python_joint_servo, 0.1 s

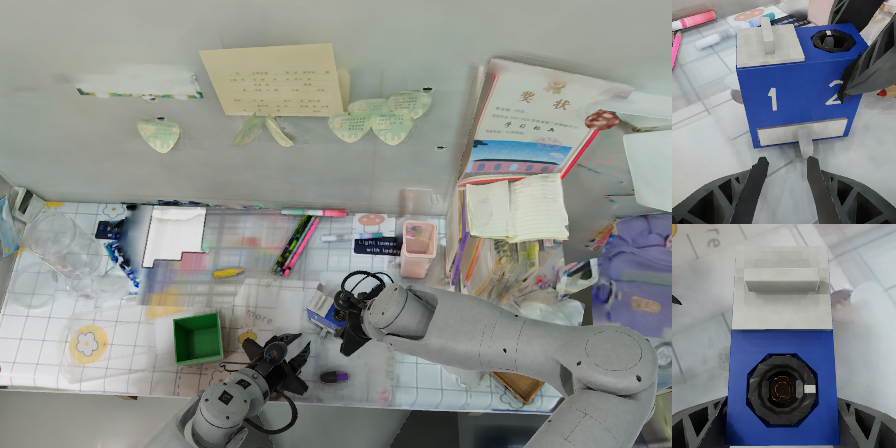R joints -12 -47 -23 -107 77 36 -8, 375 -22 61, 20 40 -89, 89 -46 0, 44. L joints 114 -54 -63 -120 -19 28 4, 332 57 57, 66 -46 -60, -58 -82 -1, 29. Camera 66 -32 1227, 41 2 -91, 4 -100 -1
right.servo_j([-0.216, -0.819, -0.410, -1.869, 1.341, 0.632, -0.135])
right.gripper.move(0.044)
left.servo_j([1.989, -0.943, -1.098, -2.103, -0.340, 0.484, 0.067])
left.gripper.move(0.029)

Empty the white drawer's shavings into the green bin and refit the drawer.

right.servo_j([-0.217, -0.820, -0.407, -1.868, 1.340, 0.627, -0.135])
right.gripper.move(0.030)
left.servo_j([1.996, -0.970, -1.084, -2.092, -0.326, 0.471, 0.096])
left.gripper.move(0.028)
